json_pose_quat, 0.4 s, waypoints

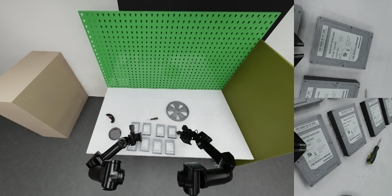R 439 -291 77, 38 62 -69, 85 -52 0, 0. L 399 162 67, 48 -4 -87, 15 -98 13, 12. Camera -51 15 1299, 62 3 -79, 4 -100 0
{"right": {"position": [0.439, -0.291, 0.077], "rotation": [0.192, -0.801, -0.448, -0.347], "gripper": 0.000}, "left": {"position": [0.399, 0.162, 0.067], "rotation": [0.044, 0.964, 0.091, 0.247], "gripper": 0.012}}

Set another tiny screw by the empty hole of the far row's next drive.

{"left": {"position": [0.395, 0.286, 0.067], "rotation": [-0.027, 0.933, 0.302, 0.191], "gripper": 0.011}}
